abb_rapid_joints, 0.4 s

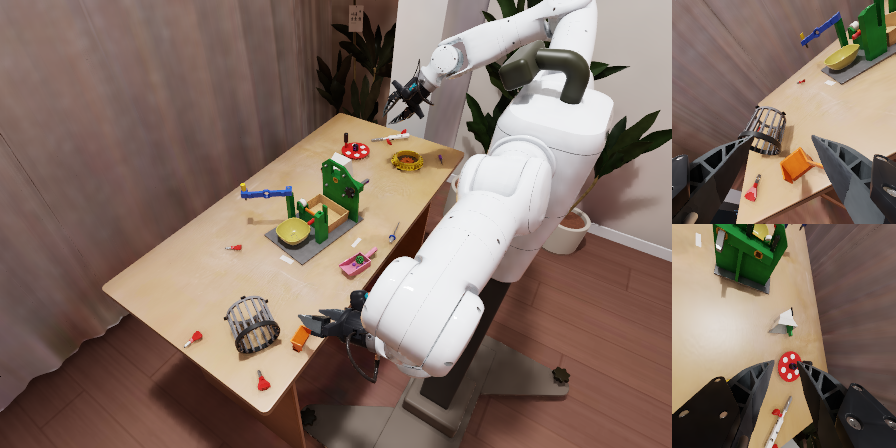R joints 68 -26 -92 -106 43 1 23, 470 -321 222, 54 32 -78, 84 -16 52, 30. L joints -74 -5 158 -123 -25 -19 70, 263 378 104, 94 8 -34, -14 -79 -59, 74. Camera -54 745 856, 41 -59 -69, -82 -57 0
T_ROB_R: MoveAbsJ [68.2,-25.8,-92.4,-106.4,43.0,0.7,23.2], vmax, fine, tool0;
T_ROB_R: g_MoveTo 29.6;
T_ROB_L: MoveAbsJ [-73.8,-5.2,158.5,-123.1,-24.6,-19.5,70.3], vmax, fine, tool0;
T_ROB_L: g_MoveTo 74.3;

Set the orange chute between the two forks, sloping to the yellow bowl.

T_ROB_R: g_MoveTo 29.0;
T_ROB_L: MoveAbsJ [-73.0,-5.9,159.8,-121.6,-35.2,-36.3,64.7], vmax, fine, tool0;
T_ROB_L: g_MoveTo 74.8;
